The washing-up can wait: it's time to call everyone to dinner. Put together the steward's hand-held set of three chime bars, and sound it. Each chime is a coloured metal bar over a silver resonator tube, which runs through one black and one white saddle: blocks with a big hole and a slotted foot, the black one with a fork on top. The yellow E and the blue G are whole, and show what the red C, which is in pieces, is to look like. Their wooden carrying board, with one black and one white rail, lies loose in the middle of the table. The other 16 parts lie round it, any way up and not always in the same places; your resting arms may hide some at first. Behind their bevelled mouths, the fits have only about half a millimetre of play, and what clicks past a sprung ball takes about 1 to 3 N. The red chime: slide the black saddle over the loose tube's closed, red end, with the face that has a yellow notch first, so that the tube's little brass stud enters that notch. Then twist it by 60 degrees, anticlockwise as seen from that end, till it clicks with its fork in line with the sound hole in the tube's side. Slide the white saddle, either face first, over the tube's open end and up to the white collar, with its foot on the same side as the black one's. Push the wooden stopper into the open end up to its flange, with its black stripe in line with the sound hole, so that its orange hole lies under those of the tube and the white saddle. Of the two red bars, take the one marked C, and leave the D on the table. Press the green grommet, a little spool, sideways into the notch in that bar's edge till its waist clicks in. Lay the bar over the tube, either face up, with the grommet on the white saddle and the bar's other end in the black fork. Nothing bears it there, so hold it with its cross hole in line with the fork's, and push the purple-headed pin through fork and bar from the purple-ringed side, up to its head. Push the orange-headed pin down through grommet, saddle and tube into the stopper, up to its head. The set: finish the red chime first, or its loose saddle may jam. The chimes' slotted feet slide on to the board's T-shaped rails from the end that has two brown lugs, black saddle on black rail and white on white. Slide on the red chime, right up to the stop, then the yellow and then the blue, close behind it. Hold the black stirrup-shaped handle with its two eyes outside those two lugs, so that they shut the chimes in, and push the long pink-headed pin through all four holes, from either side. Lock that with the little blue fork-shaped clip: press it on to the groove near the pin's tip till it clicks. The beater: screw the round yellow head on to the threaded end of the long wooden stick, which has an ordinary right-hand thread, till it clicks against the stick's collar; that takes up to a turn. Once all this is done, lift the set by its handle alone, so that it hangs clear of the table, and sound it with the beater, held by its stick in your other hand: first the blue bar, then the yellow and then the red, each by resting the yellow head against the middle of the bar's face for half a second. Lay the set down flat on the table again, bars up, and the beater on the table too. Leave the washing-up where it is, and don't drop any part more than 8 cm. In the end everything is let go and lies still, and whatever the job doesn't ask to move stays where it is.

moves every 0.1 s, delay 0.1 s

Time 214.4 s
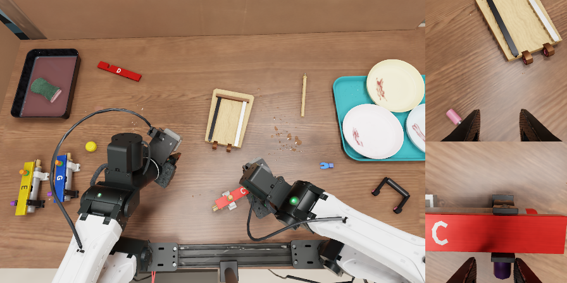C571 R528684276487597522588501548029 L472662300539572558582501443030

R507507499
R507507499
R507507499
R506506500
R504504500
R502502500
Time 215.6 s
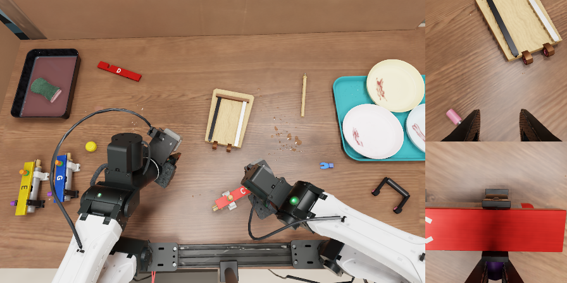C571 R530685276489597521588500548012 L472662300539572558582501443030

R500500501500500500490
R500500500500500500490
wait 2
R501495500
R501490499
R498483501500497500490
R494475503500494501490
R486475511501488502490
R477478517502482505490
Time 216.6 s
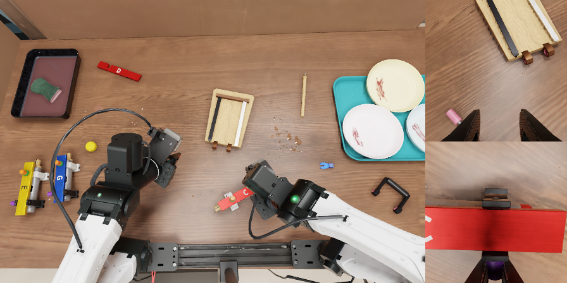C571 R532684275492598519586497550012 L472662300539572558582501443030

R474484519501477505490
R474490518500474504490
R475489514501479505490
R476491511501482506490
R477494509501484506490
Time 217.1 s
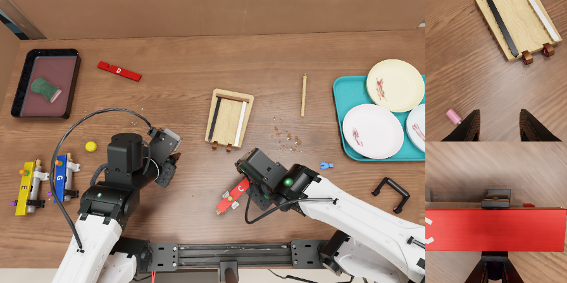C571 R528683280490598516573496568012 L472662300539572558582501443030

R478495509500486506490
R481495507500490506490
R483496504500493506490
R485499502499495505490
R487501501498496505490
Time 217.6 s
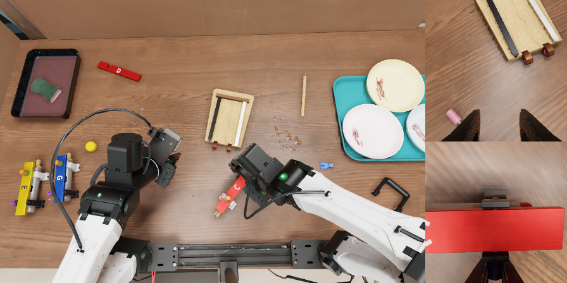C571 R525685283487598516564496576012 L472662300539572558582501443030

R489502499498497504490
R491503497497497503490
R493503496497498503490
R493502495496498502490
R494502494496498502490
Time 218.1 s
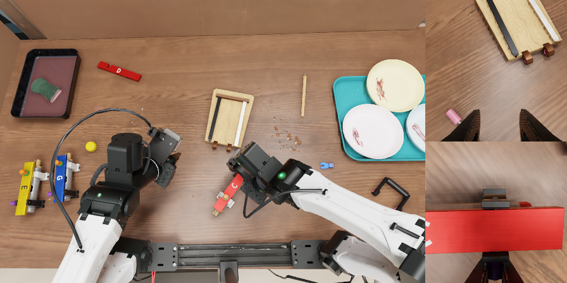C571 R523685285485597517563496578012 L472662300539572558582501443030

R495502494496499502490
R495502494496499502490
R494502494496499502490
R495502494496499502490
R495502494496499502490
R498501497498499501529
R501501500500500499529
R500500500500500500520
hold
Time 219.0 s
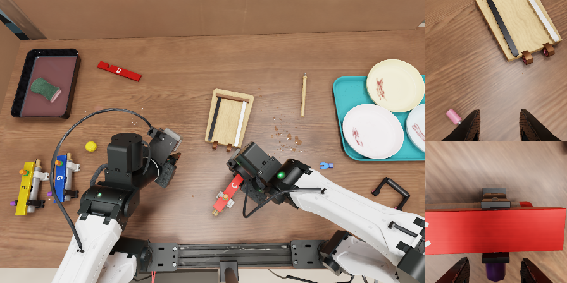C571 R523686285485597517563496578039 L472662300539572558582501443030

R500494498 L495497498
R501489497 L491494495
R502476496 L481483491
R501462496 L472472489503502500500
R494456501503504504521 L469465490506503500500
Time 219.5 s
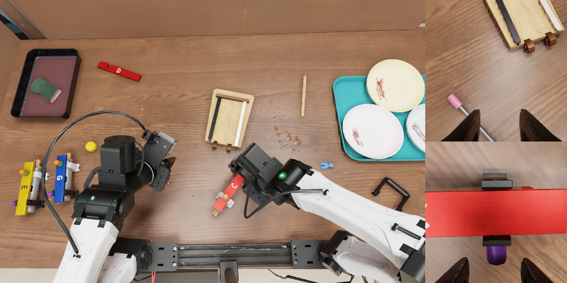C571 R526685282489598513563497578039 L467662297537575555584498446030

R488457505504507505521 L472465490507506501500
R489468504503507505510 L484474493507508501500
R488478502501514504500 L490479496507508501500
R486482500500519504500 L492483496506507500500
R483484500499525504500 L495486498505506500500
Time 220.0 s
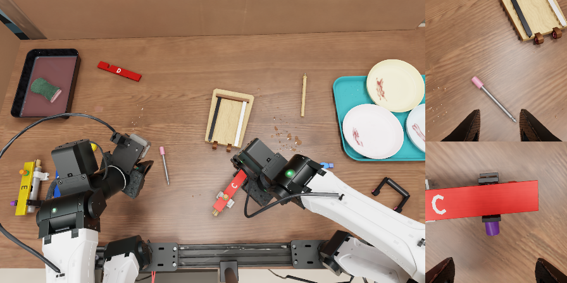C571 R526676282489598515570496572060 L456653293537574556585498447030

R483488499498528504500 L499489501505505500500
R484490499497530503500 L502493502504505500500
R484490499497531503500 L502495501502503500500
R483490499497531503500 L501495501
R483490499497531504500 L501495501
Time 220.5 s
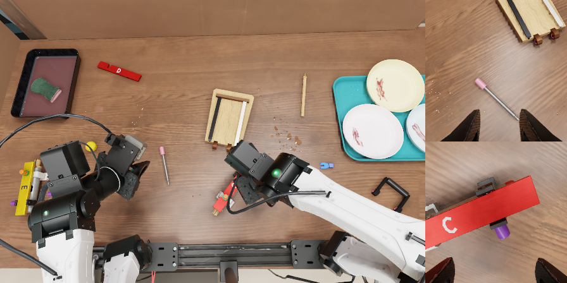C571 R522675282494599514589499546060 L455650292538573557583501444030

R483490498497531504500 L501497501
R483490498497531503500
R483491497497531503500
R483491497497531503500
R483491497497531503500
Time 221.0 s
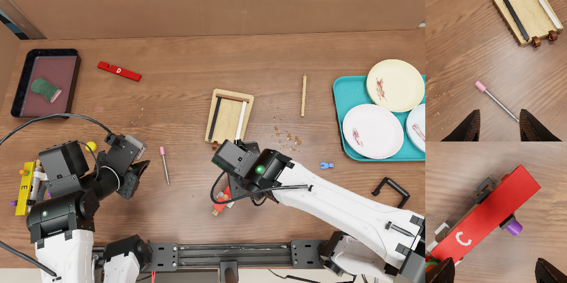C571 R518675281498599510599501511060 L456649292539572557582501442030

R482491497497531503500
R482491496496531503500
R482492495496531503500
R482492494496530504500
R481492493496530504500
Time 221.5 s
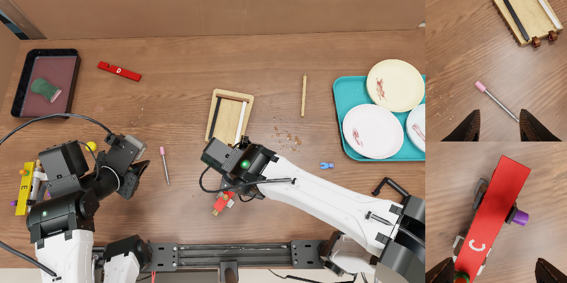C571 R515675281502600506597500474060 L456649292539572557582501442030

R484492493496522504500
R484492494496521504500
R484492493496522503500
R484492493496520503500
R485492493497517503500
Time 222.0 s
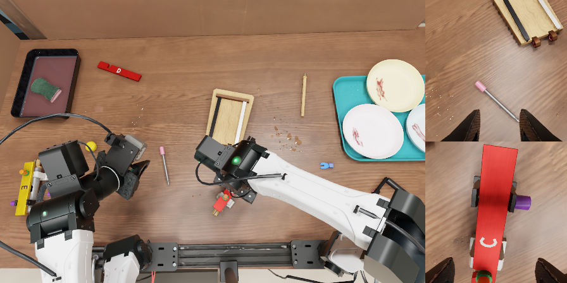C571 R512674281502600502585499447060 L456649292539572557582501442030

R488492494497511503500
R489492494498507503500
R490492494498503503500
R491492495499502502500
R491492495
